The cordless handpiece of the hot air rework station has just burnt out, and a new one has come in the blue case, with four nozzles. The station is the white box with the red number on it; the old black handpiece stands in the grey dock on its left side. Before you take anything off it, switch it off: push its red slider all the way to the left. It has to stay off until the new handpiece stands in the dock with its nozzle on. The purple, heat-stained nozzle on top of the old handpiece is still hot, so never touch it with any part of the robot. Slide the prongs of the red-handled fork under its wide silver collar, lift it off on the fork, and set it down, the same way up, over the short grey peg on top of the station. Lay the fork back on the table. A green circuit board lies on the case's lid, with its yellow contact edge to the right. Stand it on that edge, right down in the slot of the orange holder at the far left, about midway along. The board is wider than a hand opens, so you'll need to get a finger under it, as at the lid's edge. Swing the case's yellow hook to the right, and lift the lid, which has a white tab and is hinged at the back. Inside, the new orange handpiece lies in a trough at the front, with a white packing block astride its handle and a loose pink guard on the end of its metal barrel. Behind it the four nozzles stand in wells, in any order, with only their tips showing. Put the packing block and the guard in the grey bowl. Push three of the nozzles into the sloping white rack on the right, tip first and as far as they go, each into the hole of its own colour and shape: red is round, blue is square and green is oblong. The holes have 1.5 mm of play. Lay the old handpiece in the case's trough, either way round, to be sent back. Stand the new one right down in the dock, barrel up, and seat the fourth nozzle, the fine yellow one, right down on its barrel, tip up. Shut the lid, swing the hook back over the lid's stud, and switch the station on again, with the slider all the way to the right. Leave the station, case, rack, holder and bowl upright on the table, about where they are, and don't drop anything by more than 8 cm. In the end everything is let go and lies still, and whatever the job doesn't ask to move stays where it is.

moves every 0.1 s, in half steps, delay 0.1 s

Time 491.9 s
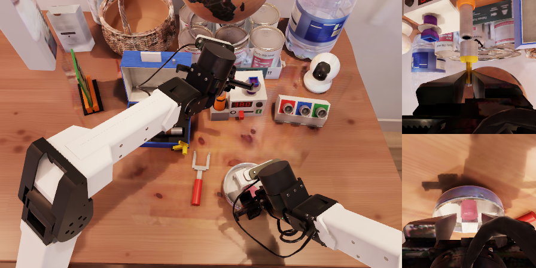C560 R534687317480584551411506455040 L514650380525553581405498530007

R501426499518536516490 L504492499
R498434507525550523490 L504492499
R500454511521548522495 L504492499
R501466513517538517500 L504492499
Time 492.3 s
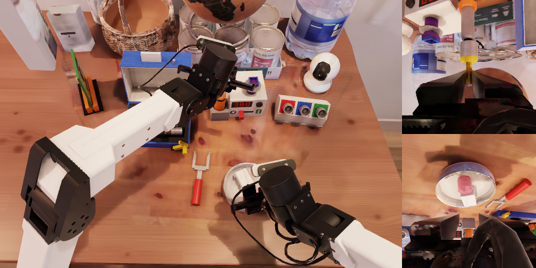C560 R533674316483575564403500475031 L514651380525553581405498530007

R503484509510522510500 L503494500
R504492504504510504500
R504498502
hold
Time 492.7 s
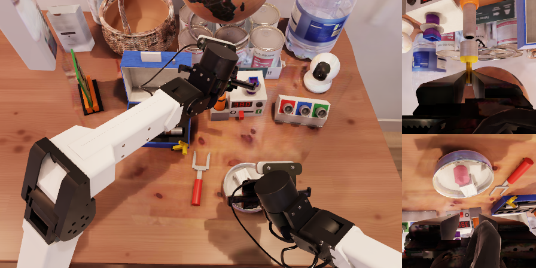C560 R533672317486570570401494487031 L515650380525552582405499530007

hold
hold
hold
hold
hold
